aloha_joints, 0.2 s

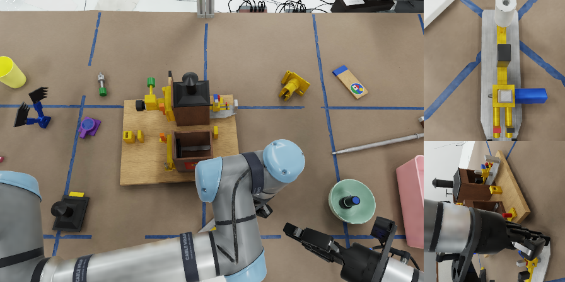R joints -9 -100 112 5 52 102, 208 -195 175, 47 77 -43, -22 -36 -90, 27. L joints -16 -156 -67 -83 -105 152, 288 -112 22, -12 13 -98, 75 66 0, 23. Camera 187 -18 796, 35 -1 -94, 0 -100 1
[-0.278, -2.730, -1.170, -1.448, -1.840, 2.652, 0.26, -0.154, -1.749, 1.946, 0.080, 0.902, 1.783, 0.31]

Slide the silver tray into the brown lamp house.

[-0.291, -2.736, -1.288, -1.324, -1.848, 2.663, 0.00, -0.154, -1.749, 1.946, 0.080, 0.902, 1.783, 0.31]
